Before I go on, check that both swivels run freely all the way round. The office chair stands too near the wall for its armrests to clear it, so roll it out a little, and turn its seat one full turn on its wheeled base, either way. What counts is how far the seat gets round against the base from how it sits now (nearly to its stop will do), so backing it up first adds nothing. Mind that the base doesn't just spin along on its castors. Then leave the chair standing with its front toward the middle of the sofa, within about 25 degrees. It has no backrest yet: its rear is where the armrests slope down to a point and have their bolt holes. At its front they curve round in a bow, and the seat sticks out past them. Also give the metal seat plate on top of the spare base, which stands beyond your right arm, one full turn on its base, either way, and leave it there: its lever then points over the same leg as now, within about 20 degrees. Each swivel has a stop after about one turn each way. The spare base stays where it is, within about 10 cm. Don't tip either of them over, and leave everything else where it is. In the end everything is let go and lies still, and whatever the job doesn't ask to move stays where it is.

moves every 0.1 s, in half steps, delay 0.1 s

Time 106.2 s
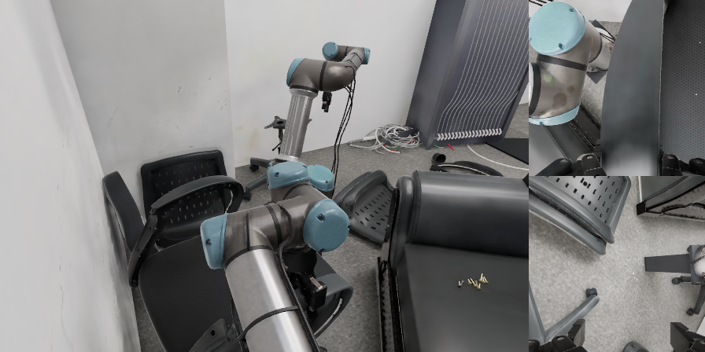C535 R577698670483585449472447420088 L521673365514597479447525581051

L536498518500488500490
L536498518502486500490
L538498520502486500490
L540498523502484500490
L538498522500486500490
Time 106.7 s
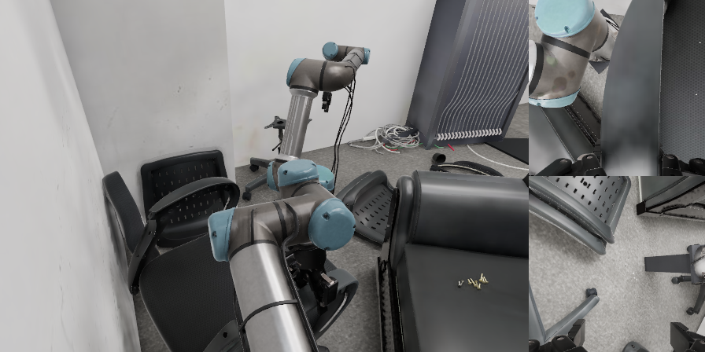C535 R577698670483585449472447420088 L526673368515597480441525577051

L540498525500484500490
L540498525500484500490
L541498527500484500490
L541498527500484500490
L541498529502482500490
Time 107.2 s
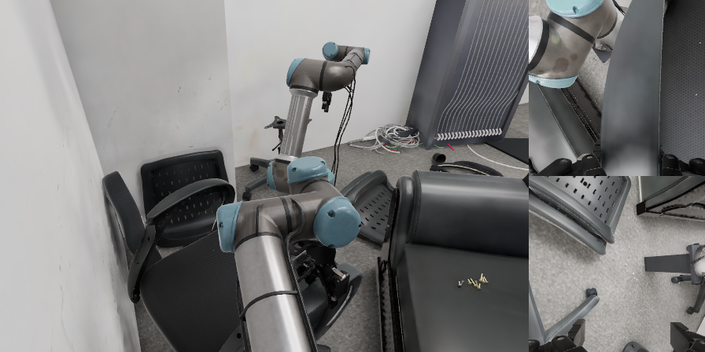C535 R577698670483585449472447420088 L532673371517597481435525572051

L541498529502482500490
L541498531502482500490
L541498531500482500490
L533498526500486500490
L531498526500486500490
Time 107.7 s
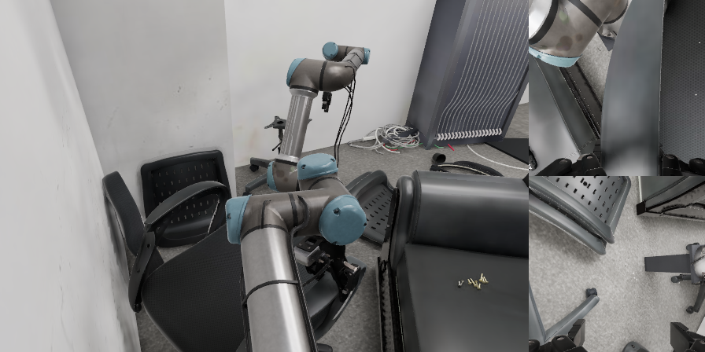C535 R577698670483585449472447420088 L538673375518597483429525565051

L529498525500486500490
L527498525500484500490
L527498525500486500490
L526498523502486500490
L524498523502488500490
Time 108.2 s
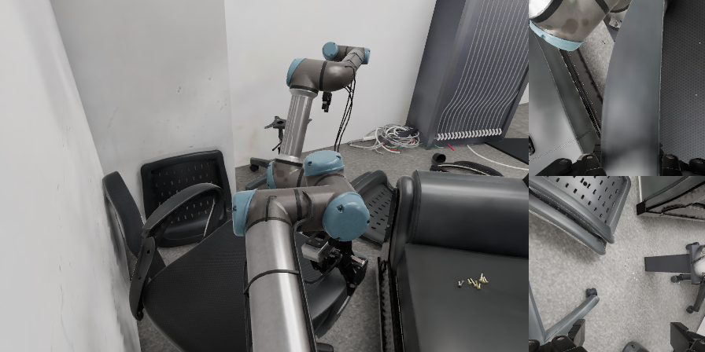C535 R577698670483585449472447420088 L542673379519597484424525560051

L520498518502490500490
L516498518500490500490
L514498518500490500490
L512498517500492500490
L512498515500492500490
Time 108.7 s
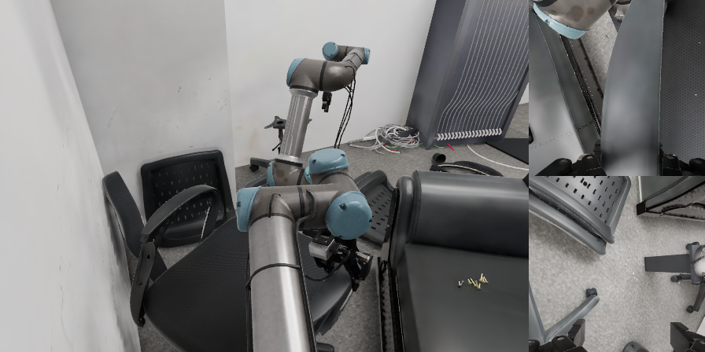C535 R577698670483585449472447420088 L545673381520597485421525556051

L512498515500492500490
L511498513502494500490
L511498513502494500490
L509498511
L509498511500494500490
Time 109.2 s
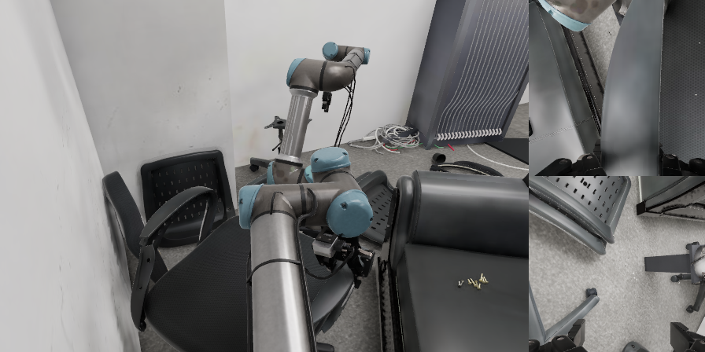C535 R577698670483585449472447420088 L546673383521597486419525553051

L507498511
L507498511
L507498509500496500490
L507498509
L507498509502496500490
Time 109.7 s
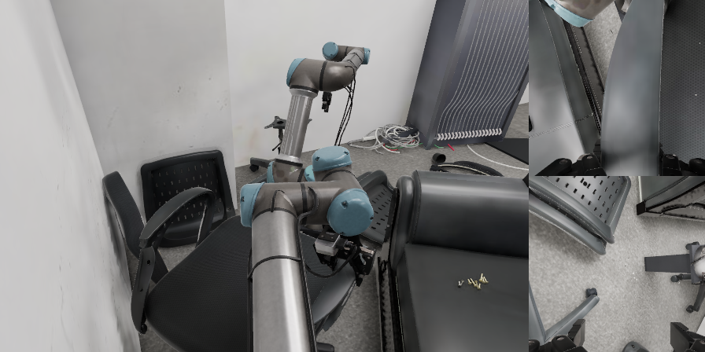C535 R577698670483585449472447420088 L547673384521597486418525551051

L507498509
L505498509502496500490
L505498509
L505498509500496500490
L505498509
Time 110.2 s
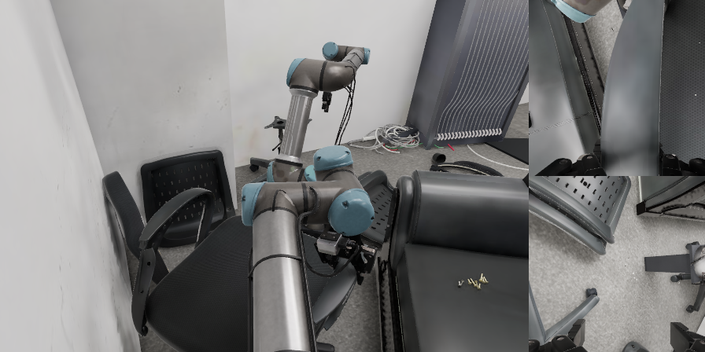C535 R577698670483585449472447420088 L548673385521597487417525550051

L505498509
L503498506
L504498504
L502498504
hold
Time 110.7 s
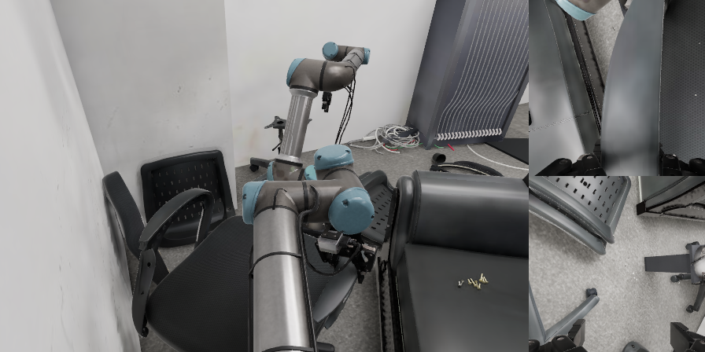C535 R577698670483585449472447420088 L549673386521597487416525549051

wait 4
L507498511502494500490
L514498522502488500490
L519498530502482500490
L522498537500480500490
L524500541500478500490
L524500541500478500490
L522500541500478500490
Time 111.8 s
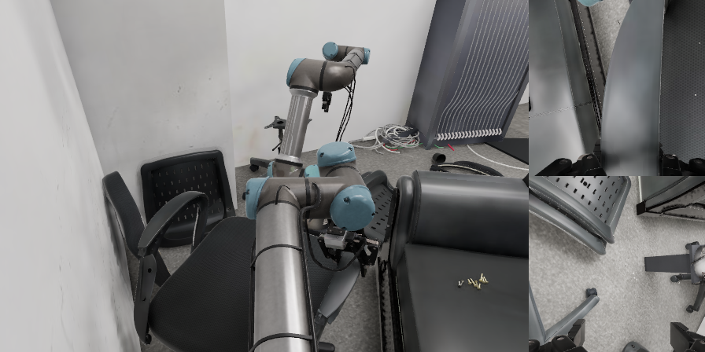C535 R577698670483585449472447420088 L552673391522597489412525540051

L521500543500478500490
L519500544500476500490
L519500544500476500490
L519500544500476500490
L519500544500478500490
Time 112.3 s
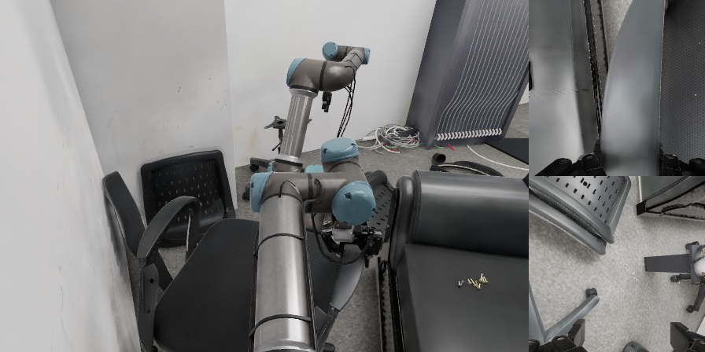C535 R577698670483585449472447420088 L555673398523597492408525530051

L517498544500478500490
L515498546500478500490
L513498546500478500490
L513500548500476500490
L513500548500476500490
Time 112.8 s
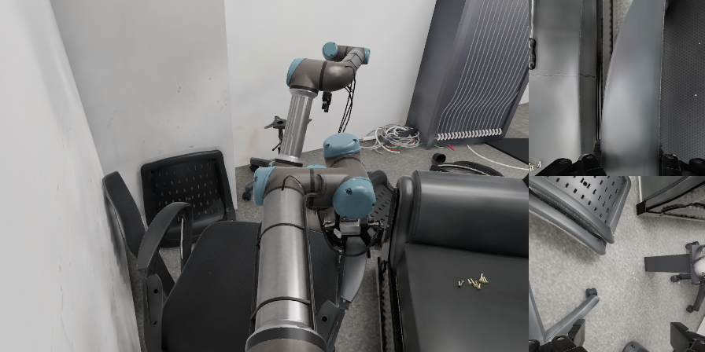C535 R577698670483585449472447420088 L557673405524597495405525519051

L513500548500478500490
L511500547500478500490
L509498547500478500490
L507498549500478500490
L507498549500476500490
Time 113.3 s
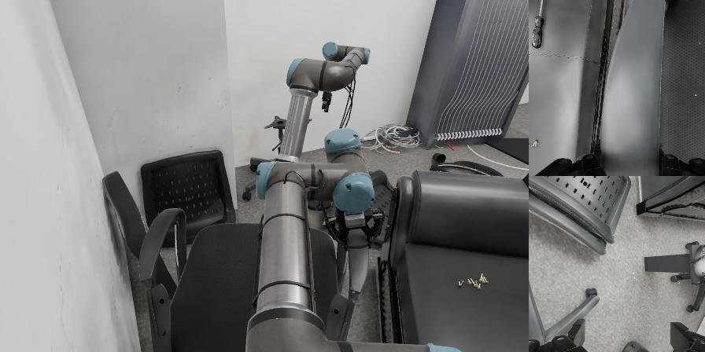C535 R577698670483585449472447420088 L559673412524597497403525507051

L505498549500476500490
L505500547502478500490
L503500549502478500490
L501500548502478500490
L500500550500478500490
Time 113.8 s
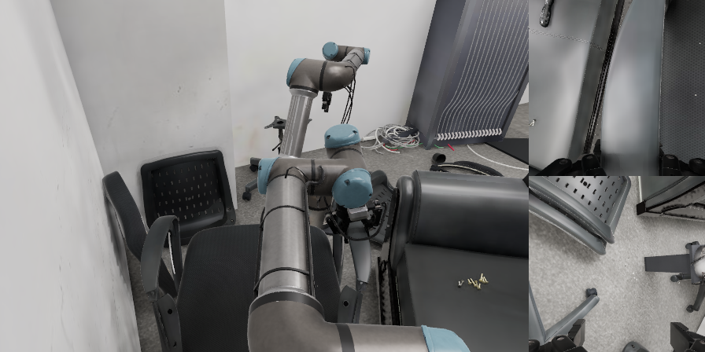C535 R577698670483585449472447420088 L560673419525597501403525496051

L498498550500476500490
L498498550500476500490
L497498548500478500490
L495500548500478500490
L493500547500478500490
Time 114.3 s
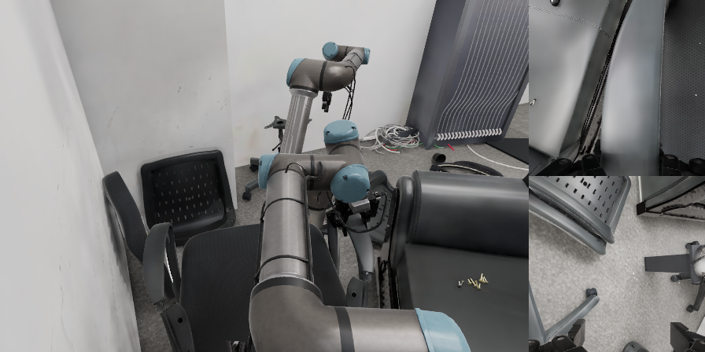C535 R577698670483585449472447420088 L560673427524597503404525485051

L491500549500476500490
L491500549500476500490
L490500551500476500490
L489500547500478500490
L489500547500478500490
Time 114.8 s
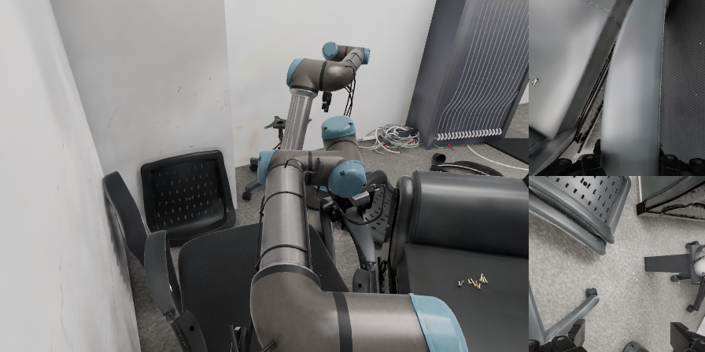C535 R577698670483585449472447420088 L559673434524597506407525473051

L487500547500478500490
L485500549500476500490
L483498548500476500490
L483500548500476500490
L483500546500478500490
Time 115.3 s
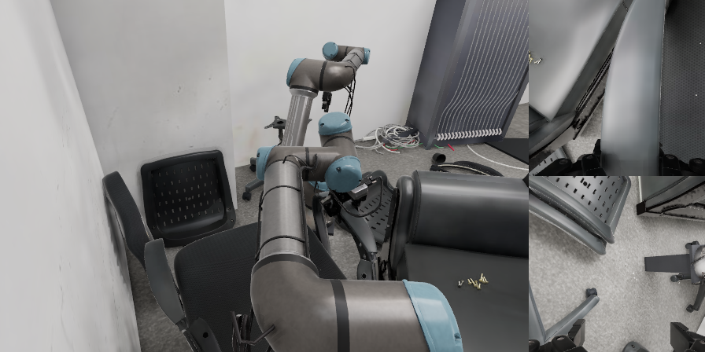C535 R577698670483585449472447420088 L557673441523597509411525463051

L481500546500478500490
L479500544500478500490
L477500544500478500490
L477500546500476500490
L475500546500476500490
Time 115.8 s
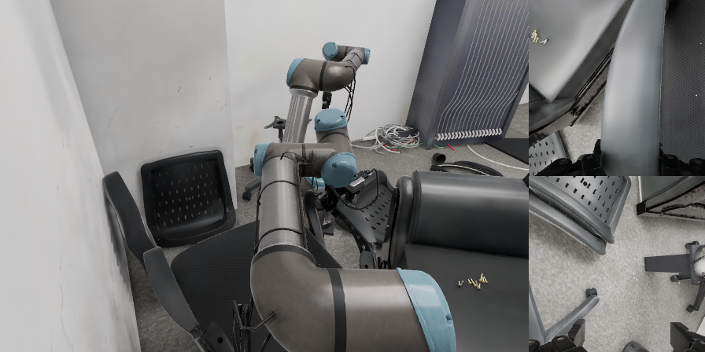C535 R577698670483585449472447420088 L554673448522597512415525453051

L477500544500476502490
L475500544500476502490
L473500541500478502490
L471500541500478500490
L469500541500478500490
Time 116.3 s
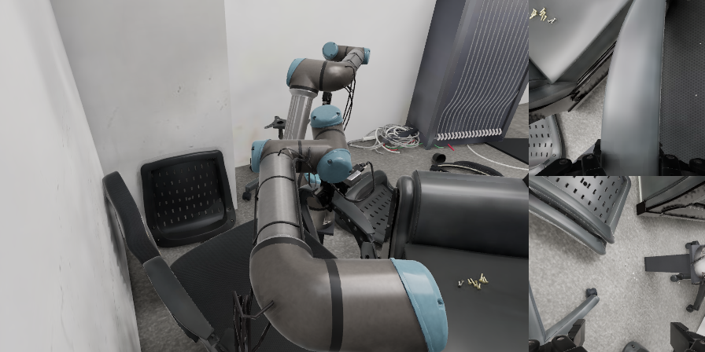C535 R577698670483585449472447420088 L551673455520597514422524443051

L469500541500476500490
L469500541500476500490
L468500539500476500490
L468500539500476500490
L466500536500478500490
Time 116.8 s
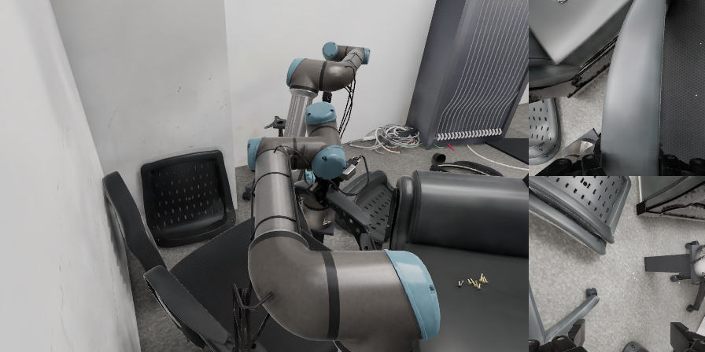C535 R577698670483585449472447420088 L546673461518597516429525434051

L466500536500478500490
L464500536500478500490
L464500536500478500490
L462500536500476500490
L462500534500476502490
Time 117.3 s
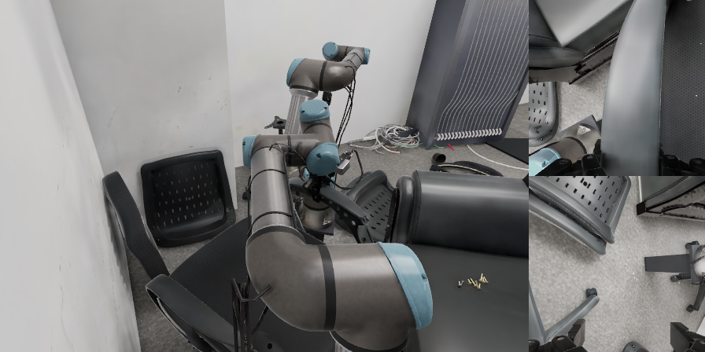C535 R577698670483585449472447420088 L542673466517597518437525426051

L460500534500476502490
L460500532500476502490
L458500532500476500490
L460500530500478500490
L458500530500478500490
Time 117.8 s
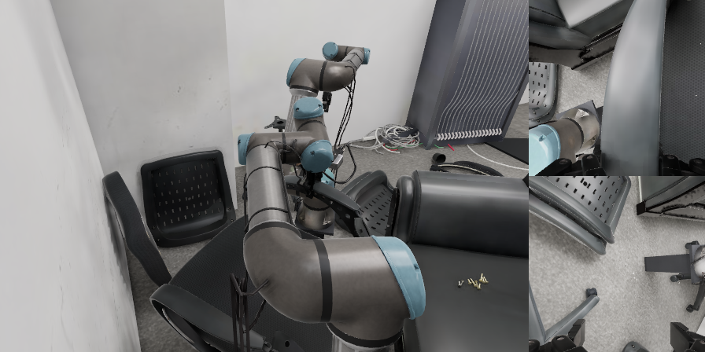C535 R577698670483585449472447420088 L536673471514597520446524419051

L459500528500478500490
L457500527500478500490
L455500527500476500490
L455500527500476500490
L455500525500476500490
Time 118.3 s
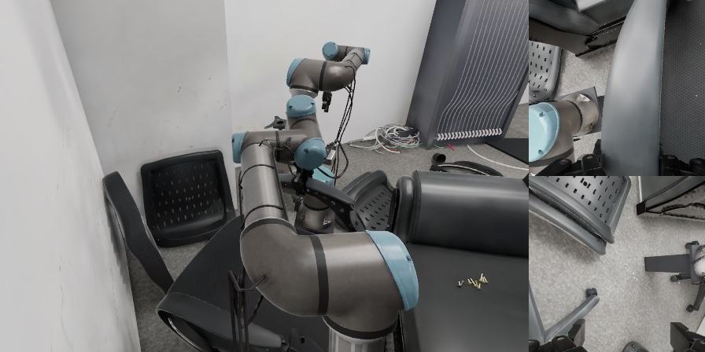C535 R577698670483585449472447420088 L530673475512597521456524414051

L455500523500478500490
L453500521500478500490
L453500521500478500490
L451500521500476502490
L451500521500476502490
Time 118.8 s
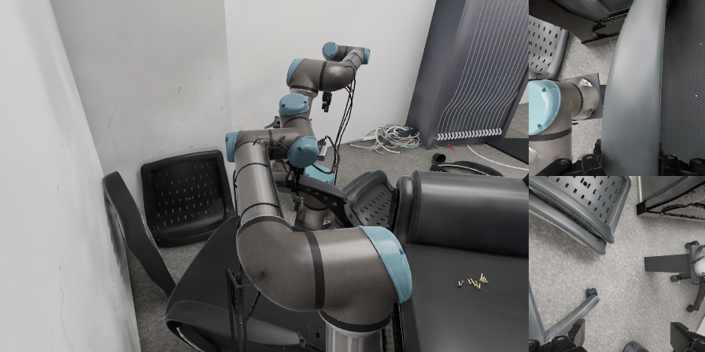C535 R577698670483585449472447420088 L524673479509597523466524409051

L452500519500476502490
L452500517500478500490
L452500515500478500490
L450500515500478500490
L448500512500476500490
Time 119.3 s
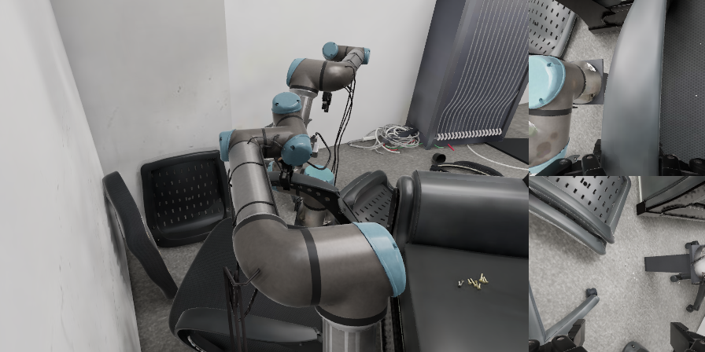C535 R577698670483585449472447420088 L517673481506597524477524406051

L448500512500476500490
L450500513500476500490
L451500511500476500490
L451500509500478500490
L449500506500478502490
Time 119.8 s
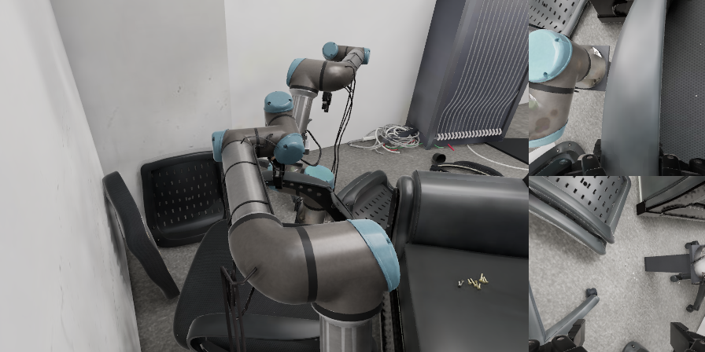C535 R577698670483585449472447420088 L510673483503597524489524404051

L447500506500478502490
L447500506500476502490
L447500506500476500490
L447500504500476500490
L447500502500476500490
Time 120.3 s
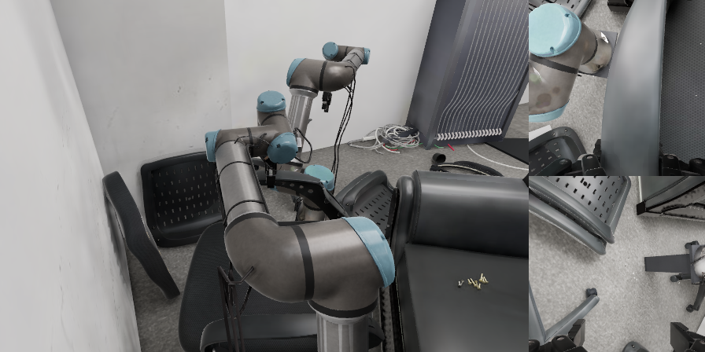C535 R577698670483585449472447420088 L502673484500597524500524403051

L448500500500478500490
L448500498500478500490
L448500498500476500490
L448500498500478500490
L448500496500476500490
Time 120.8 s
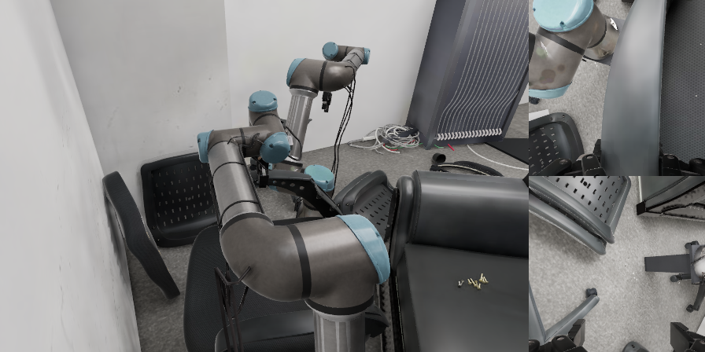C535 R577698670483585449472447420088 L495673484498597524511524404051

L448500494500478500490
L448500494500476502490
L449500492500476502490
L447500492500476502490
L449500490500478500490
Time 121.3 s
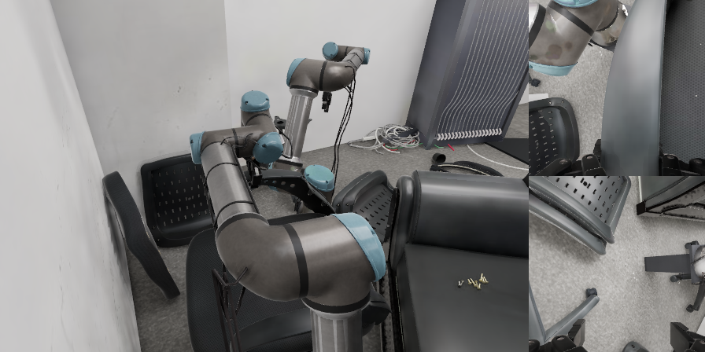C535 R577698670483585449472447420088 L487673484494597524523524406051

L449500488500478500490
L449500486500478500490
L449500484500476500490
L450500482500476500490
L450500480500476500490
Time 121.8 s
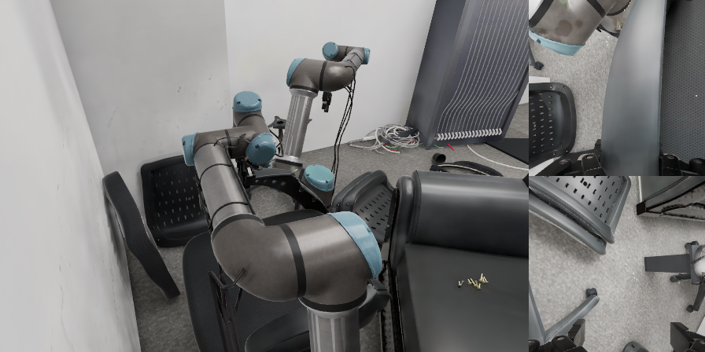C535 R577698670483585449472447420088 L480673483492597523534525409051

L452500481500478500490
L452500481500478500490
L454500479500478500490
L452500477500476502490
L453500475500476502490
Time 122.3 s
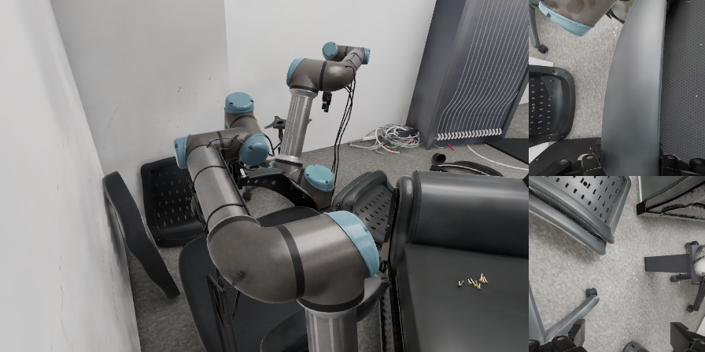C535 R577698670483585449472447420088 L473673480489597522544525414051

L453500475498476502490
L454500475498476500490
L455500473498478500490
L457500471498478500490
L457500469500478500490
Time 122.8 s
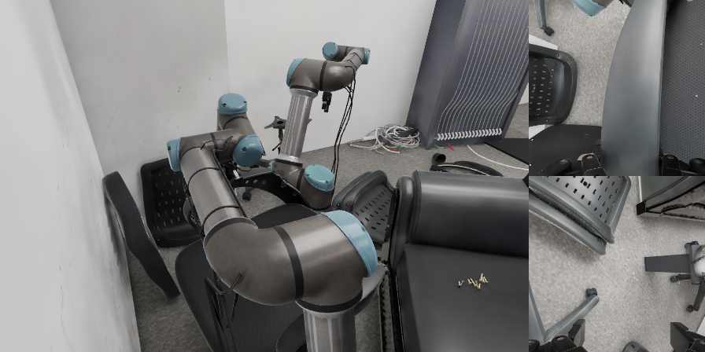C535 R577698670483585449472447420088 L467673477487597521554525419051

L455500469500476500490
L455500467500476500490
L457500469500476500490
L459500467500476500490
L459500467500476500490
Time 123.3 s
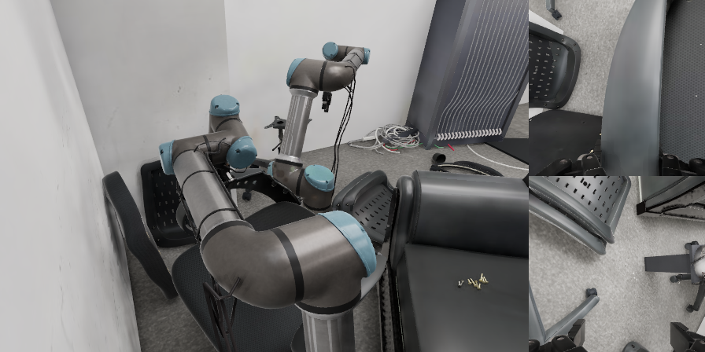C535 R577698670483585449472447420088 L460673473484597519563525426051

L462502466500476500490
L462502464500478500490
L462502464498478500490
L462502464498478500490
L462502462498478500490
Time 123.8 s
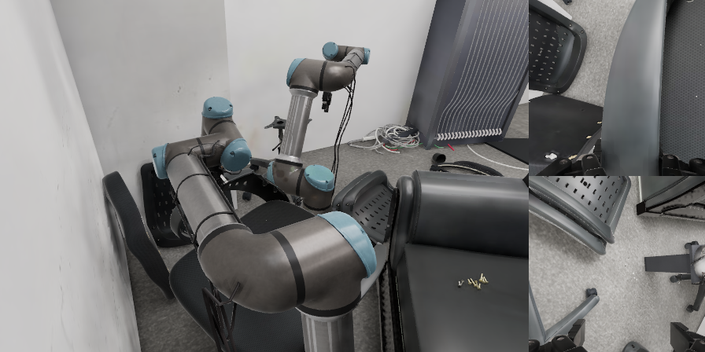C535 R577698670483585449472447420088 L455673469482597517571525434051

L464502460498476500490
L464502458498476500490
L467502456498476500490
L467502456500476500490
L469502456500478500490
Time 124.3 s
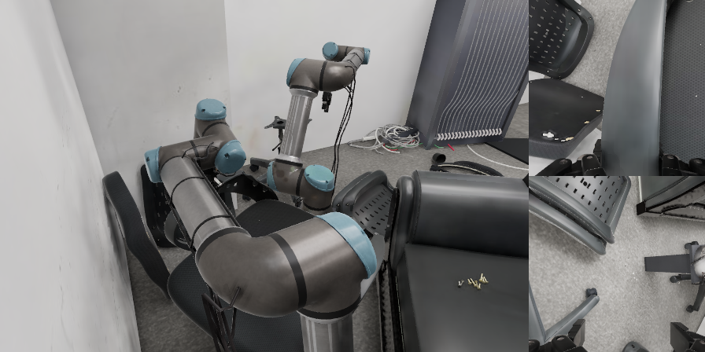C535 R577698670483585449472447420088 L449673463480597515579524443051

L471502456500478500490
L471502456500478500490
L471502455498476502490
L471502453498476502490
L471502453498476500490
